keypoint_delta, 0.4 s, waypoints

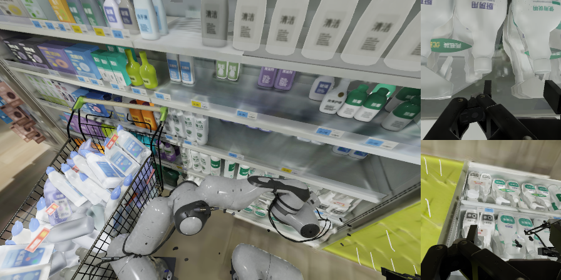R 577 680 56, 8 91 40, -98 0 18, 88. L 431 874 462, 21 53 82, -96 -2 26, 68. Camera 1134, -1 73 68, 100 1 0

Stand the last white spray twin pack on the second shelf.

R500500499504501501495500502 L497496494503505498503499499
